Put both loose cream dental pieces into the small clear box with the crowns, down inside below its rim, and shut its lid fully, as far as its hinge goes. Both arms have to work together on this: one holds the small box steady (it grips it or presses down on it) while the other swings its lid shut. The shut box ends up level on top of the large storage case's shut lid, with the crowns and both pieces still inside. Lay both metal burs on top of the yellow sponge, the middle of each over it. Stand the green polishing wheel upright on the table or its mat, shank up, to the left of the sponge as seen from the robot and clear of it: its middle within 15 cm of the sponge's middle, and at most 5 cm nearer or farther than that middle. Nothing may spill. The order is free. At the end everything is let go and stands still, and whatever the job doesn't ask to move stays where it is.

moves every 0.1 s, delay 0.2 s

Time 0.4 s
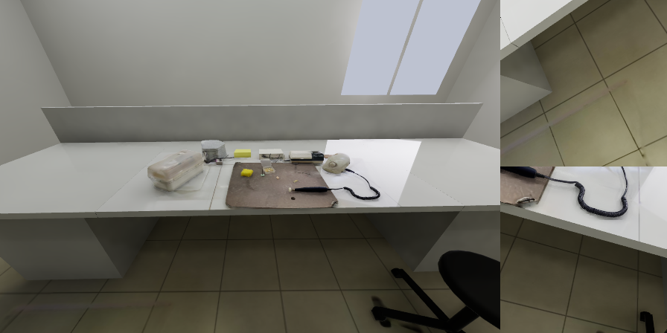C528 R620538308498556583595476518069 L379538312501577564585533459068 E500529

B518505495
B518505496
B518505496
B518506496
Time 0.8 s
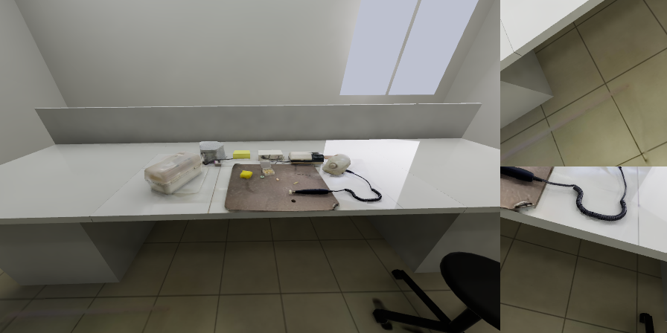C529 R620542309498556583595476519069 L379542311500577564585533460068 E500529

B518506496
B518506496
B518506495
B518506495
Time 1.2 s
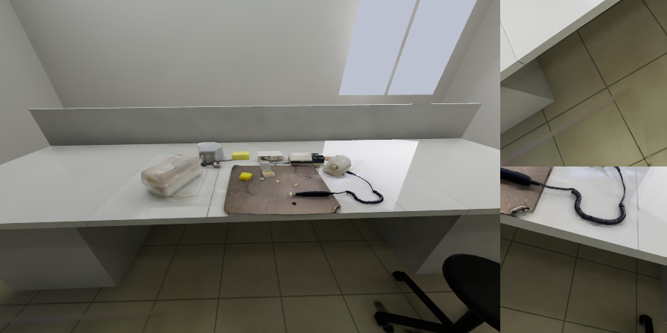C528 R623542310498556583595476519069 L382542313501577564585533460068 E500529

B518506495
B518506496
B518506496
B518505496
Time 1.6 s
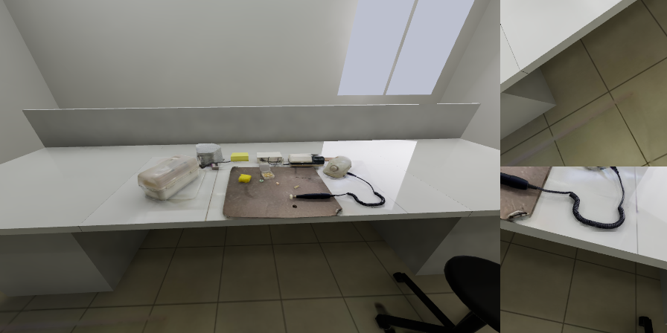C528 R623544310498556583595476518069 L382544313501577564585533459068 E500529

B518505495
B518505495
B518506496
B518506496
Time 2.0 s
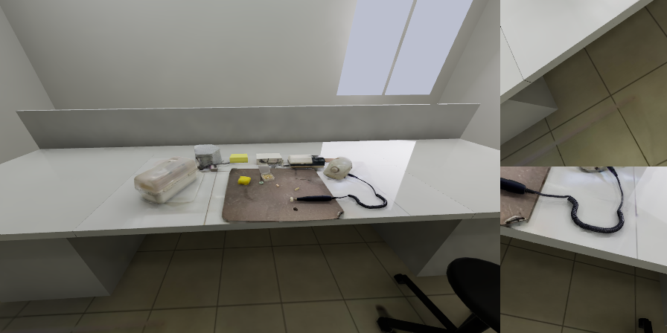C529 R621543308498556583595476519069 L380543311501577564585533459068 E500529

B518506496
B518506495
B518506495
B518506495
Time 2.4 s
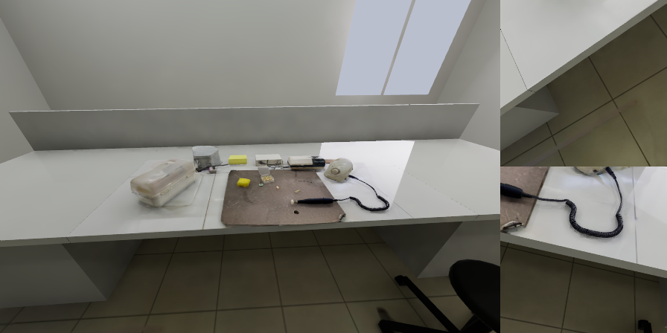C529 R621546304498556583595476519069 L379546307501577564585533459068 E500529

B518506495
B518506496
B518505496
B518505496
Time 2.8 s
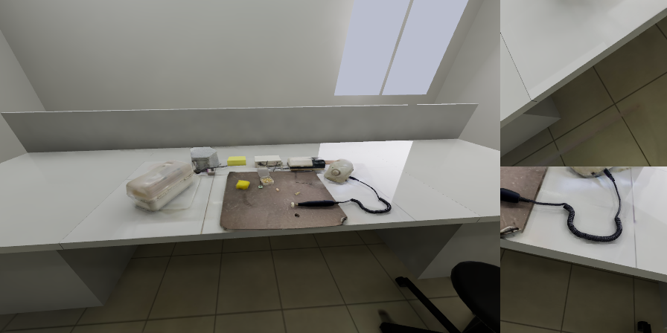C528 R624543310498556583595476518069 L383543313501577564585533459068 E500529

B518505496
B518506496
B518506495
B518506495
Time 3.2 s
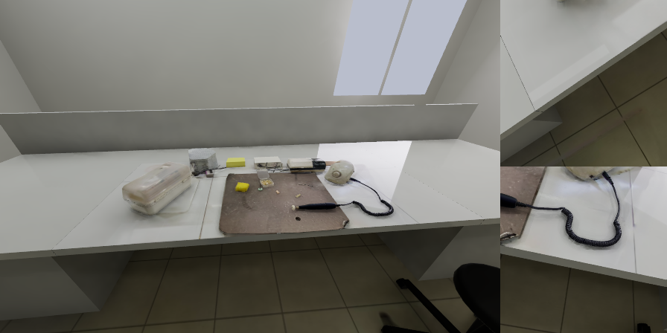C530 R627541308497556583595476519069 L386541308500577564585533460068 E500529

B518506496
B518506496
B518506495
B518506496
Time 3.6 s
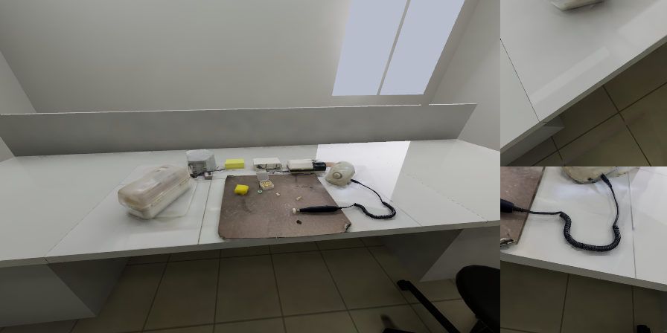C528 R619539310498556583595476519069 L378539312501577564585533460068 E500529

B518506496
B518505495
B518505495
B518505495
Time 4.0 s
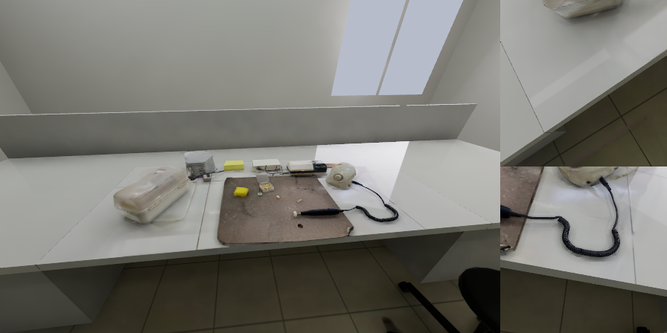C528 R622543308498556583595476518069 L381543312501577564585533459068 E500529

B518506495
B517506496
B517506496
B517506496
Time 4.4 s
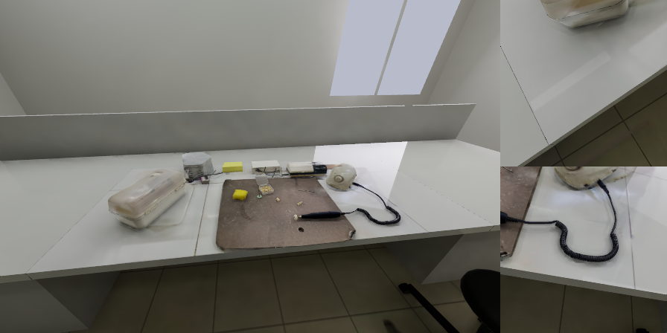C529 R624542305498556583595476518069 L383542308501577564585533459068 E500529

B518506496
B518506496
B518506496
B518506495
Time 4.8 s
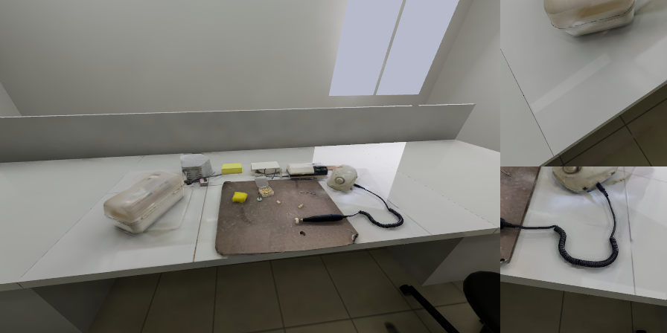C528 R620541310497556583595476519069 L379541310500577564585533460068 E500529

B518506495
B518506495
B518505496
B518505496
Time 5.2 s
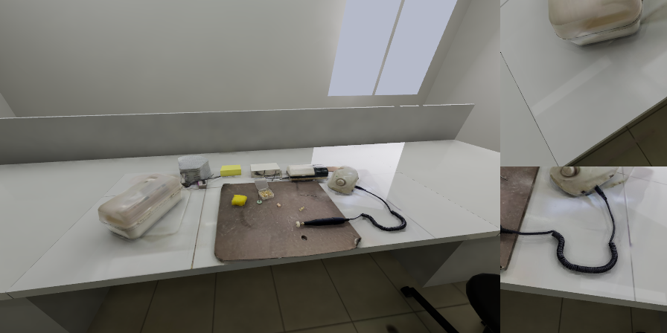C528 R619539306497556583595476519069 L378539307500577564585533460068 E500529

B518505495
B518506495
B518506496
B518506496
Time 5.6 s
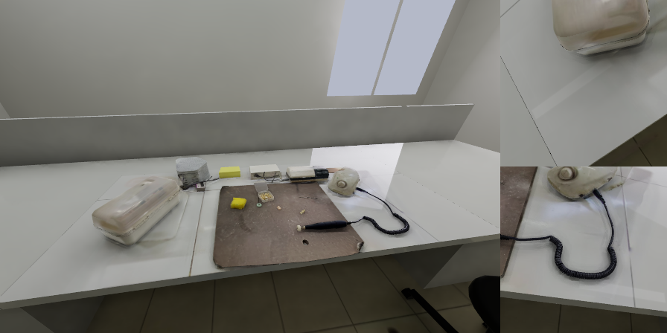C529 R622544309497556583595476519069 L381543311500577564585533460068 E500529

B518506496
B518506495
B518506495
B518506496
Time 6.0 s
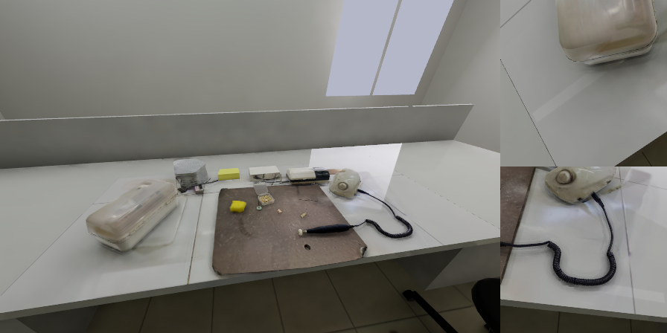C528 R624542307497556583595476519069 L382542307500577564585533460068 E500529

B518506496
B518506496
B518506495
B518505495
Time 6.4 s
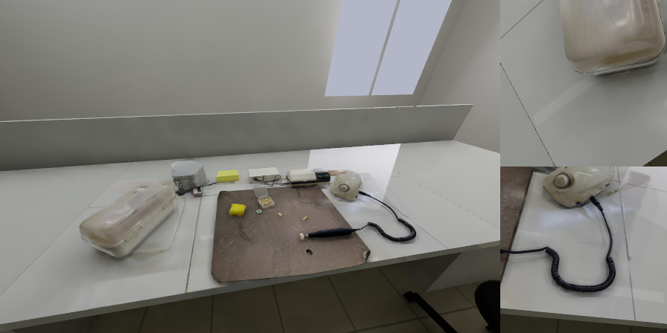C528 R619547310498556583595476519069 L377547313500577564585533460068 E500529

B518505496
B517505496
B517506496
B517506495
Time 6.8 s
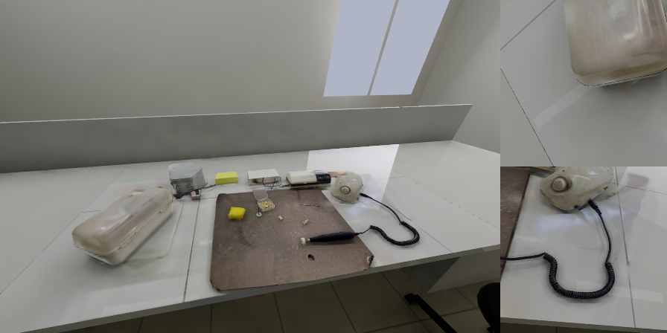C528 R616542309498556583595476519069 L375542311501577564585533460068 E500529

B518506495
B518506495
B518506496
B518506496
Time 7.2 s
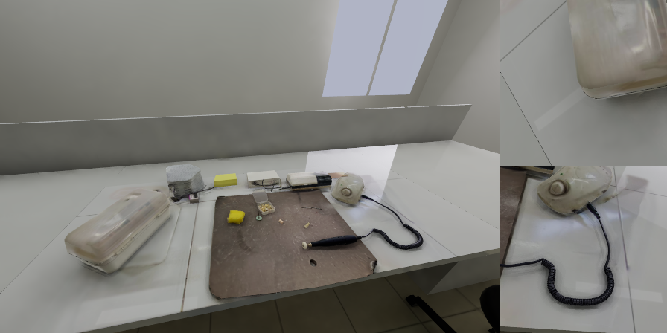C529 R624541308497556583595476519069 L383541309500577564585533460068 E500529

B518506496
B518506495
B518506495
B518506496
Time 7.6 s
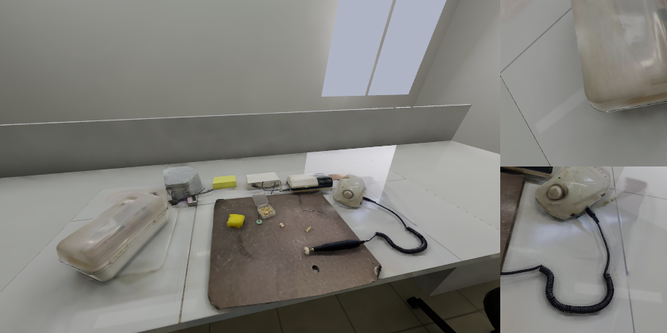C528 R622541309498556583595476519069 L380541312501577564585533459068 E500529

B518506496
B518506496
B518505496
B518505495
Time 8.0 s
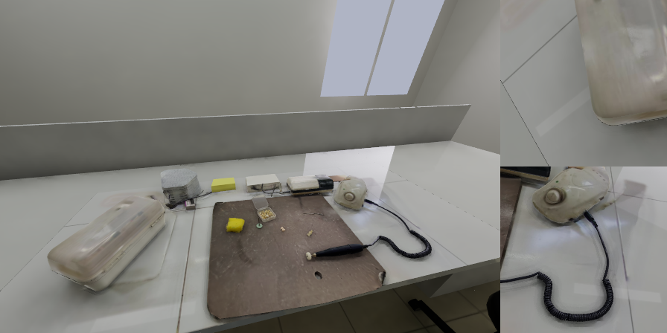C528 R622543311497556583595476520069 L380543310500577564586533461068 E500529

B518505495
B517506495
B517506496
B517506496
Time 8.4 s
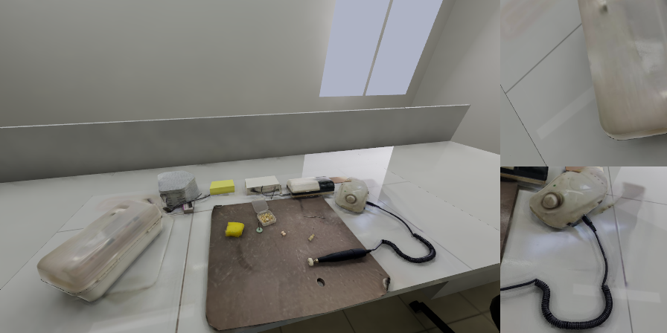C529 R622543308498556583595476518069 L381543311501577564585533459068 E500529

B518506496
B518506496
B518506495
B518506495
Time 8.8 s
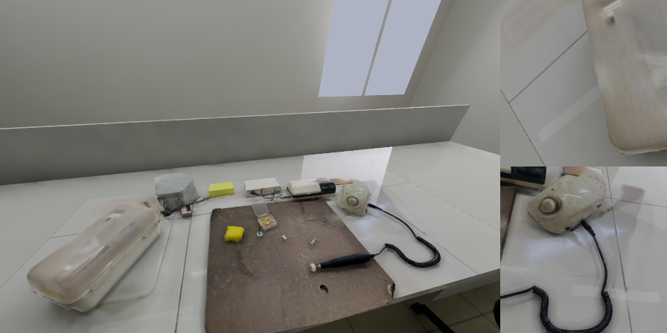C528 R624543311497556583595476520069 L382543310500577564586533461068 E500529

B518506495
B518506495
B518506496
B518506496
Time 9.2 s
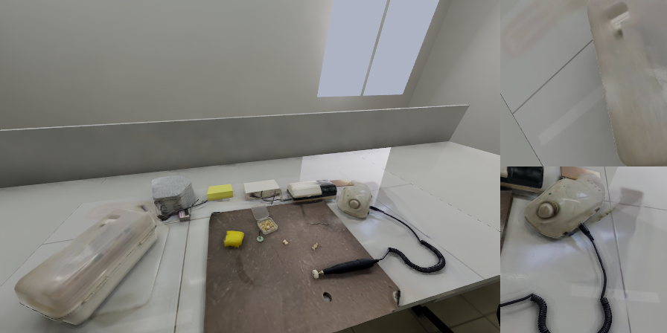C529 R621541308498556583595476518069 L380541312501577564585533459068 E500529

B518506496
B518506496
B518505495
B517505495
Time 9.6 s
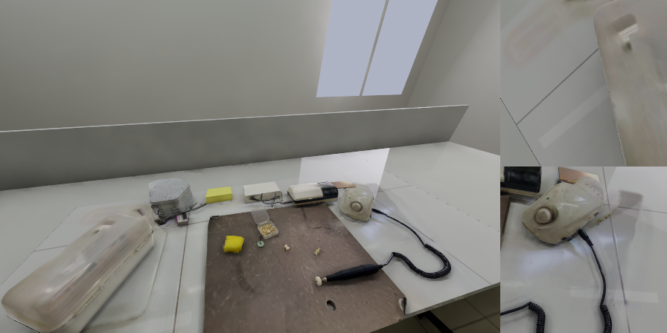C528 R622544310498556583595476519069 L381544312500577564585533460068 E500529

B517505496
B517506496
B518506496
B518506495
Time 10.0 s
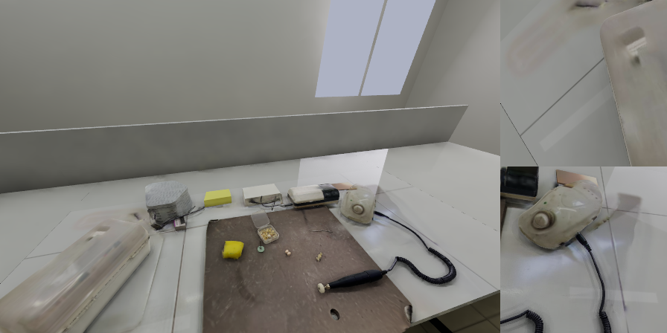C528 R623544310497556583595476520069 L382544310500577564586533461068 E500529

B518506495
B518506496
B518506496
B518506496
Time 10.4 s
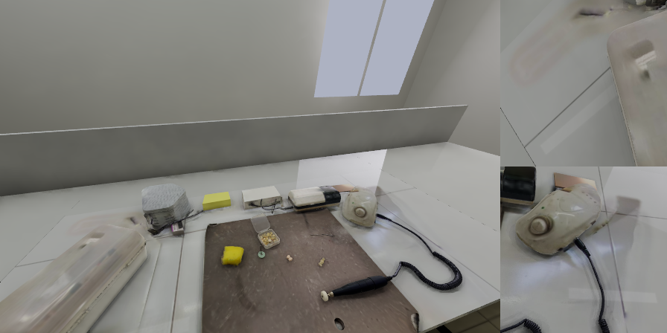C529 R622542312497556583595476519069 L381542314500577564585533460068 E500529

B518506495
B518506495
B517506495
B517506496
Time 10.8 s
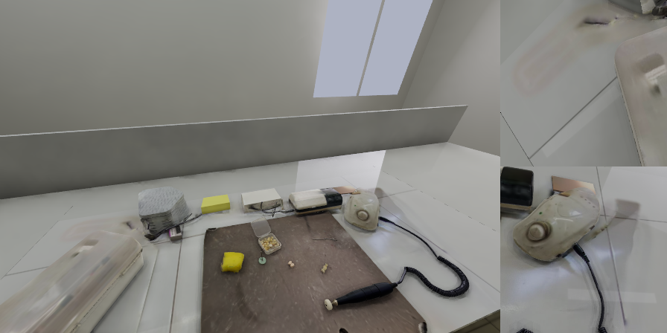C529 R624542308498556583595476519069 L383542310501577564585533460068 E500529

B517505496
B518505496
B518505495
B518506495
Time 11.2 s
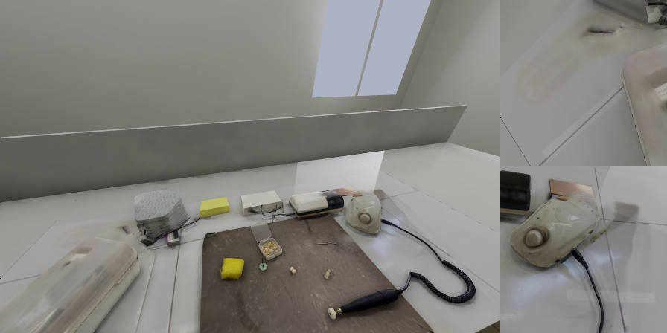C529 R623543309498556583595476519069 L381543311501577564585533460068 E500529

B518506496
B518505496
B518505496
B518505495
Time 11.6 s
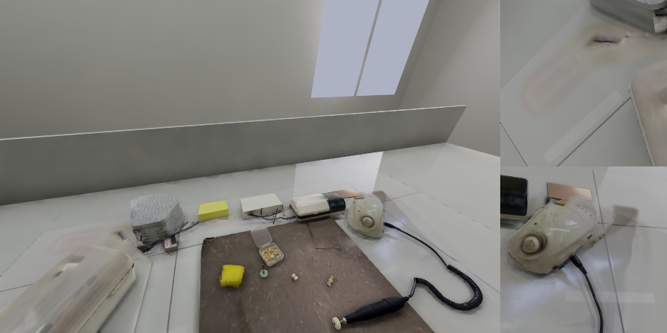C529 R624540310498556583595476519069 L383540312501577564585533460068 E500529

B518505495
B518505495
B518505496
B518505496
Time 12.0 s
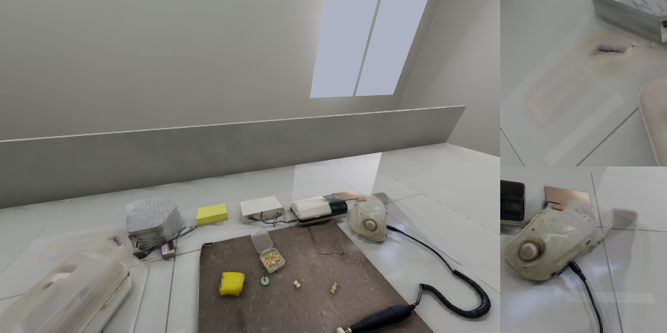C529 R621543308498556583595476519069 L380543310500577564585533460068 E500529

B518505496
B518505495
B518505495
B513504497
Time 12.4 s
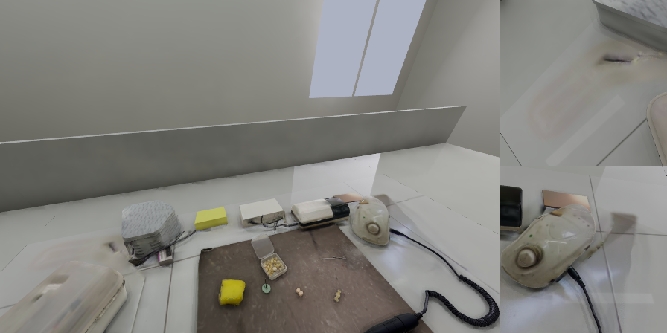C529 R622542309498556583595476519069 L381542312501577564585533459068 E500529

B508502498
hold
hold
hold
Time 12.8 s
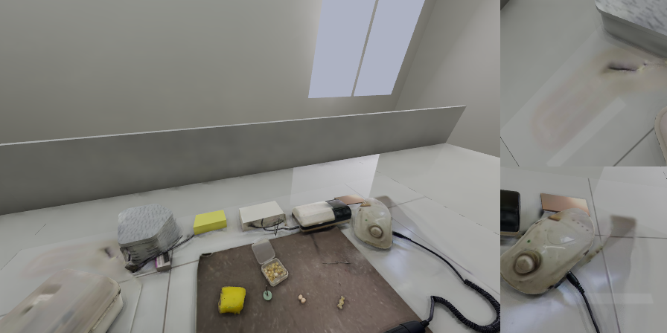C529 R621543310497556583595476519069 L380543311500577564585533460068 E501530

hold
E573687
E573687
E527640
E502570
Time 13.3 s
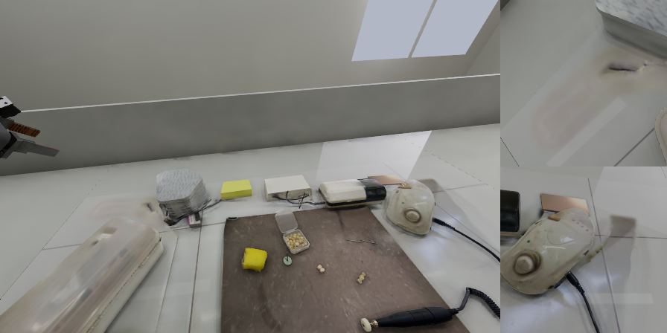C538 R631541290511556582597476504069 L393541330511577563578533447068 E510541

E500517
hold
hold
B498504498
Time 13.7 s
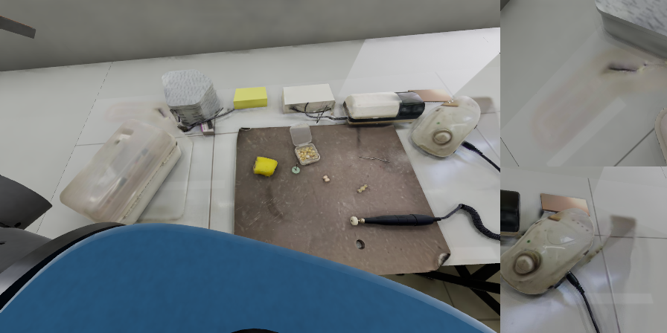C565 R637532272518556581597476495069 L403532333516577562573533440068 E515566

B496507495
B493511493
B491513492
B490514492
B490514492
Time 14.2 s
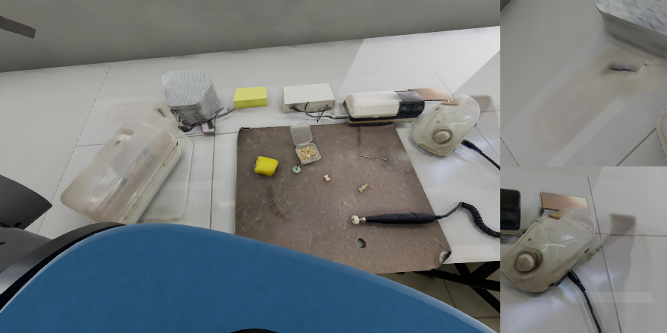C565 R636532272518556581597476495069 L403532333516577562573533440068 E515566

B490514491
B492510494
B495506496
hold
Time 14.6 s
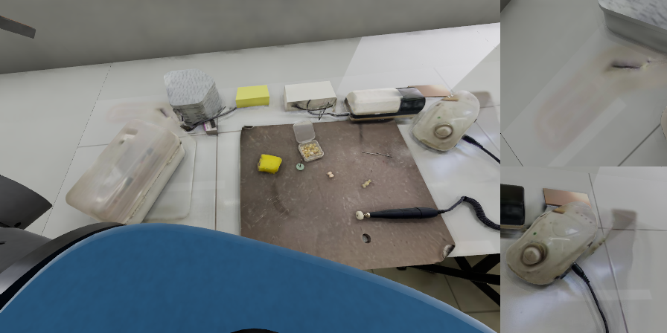C566 R638536275517556581597476496069 L404536334516577562573533441068 E515566

hold
hold
hold
R500500500500500500460 L500500500500500500460
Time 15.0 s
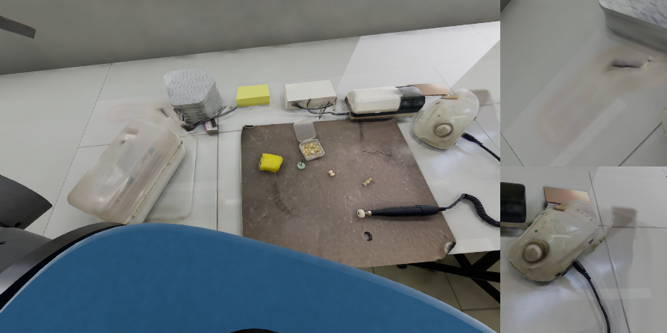C566 R639536276517556581597476496069 L405536334516577562573533441068 E515566

R500500500500500500460 L500500500500500500460
R500500500500500500481 L500500500500500500460
R500500500500500500491 L500500500500500500468
L500500500500500500494
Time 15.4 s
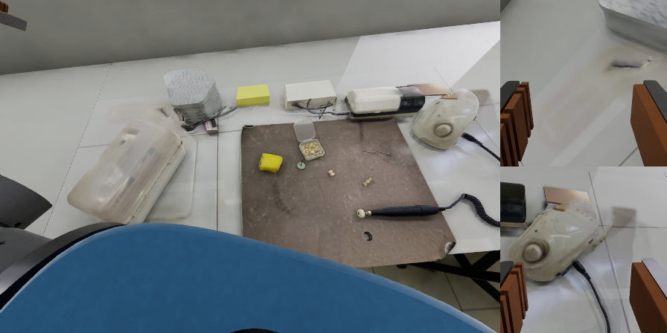C566 R639536276517556581597476496030 L405536334516577562573533441019 E515566

hold
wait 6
R499501502499499499500
R494503508496495497500
R487506516492490494500
